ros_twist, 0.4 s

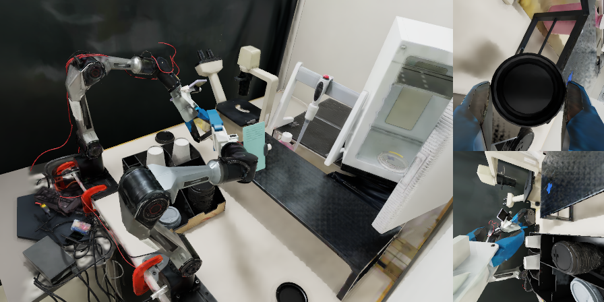R 288 -52 294, 53 80 -28, -2 -32 -95, 95. L 381 83 172, 36 -64 -68, 41 -54 73, 92. Camera -299 -654 847, 59 54 -60, 74 -67 12

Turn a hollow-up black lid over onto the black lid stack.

right_twist: {linear: {x: 0.016, y: 0.007, z: 0.023}, angular: {x: 0.13, y: 0.01, z: -0.02}}
right_gripper: {position: 0.096}
left_twist: {linear: {x: -0.034, y: -0.050, z: 0.125}, angular: {x: -0.96, y: 0.72, z: 0.57}}
left_gripper: {position: 0.086}
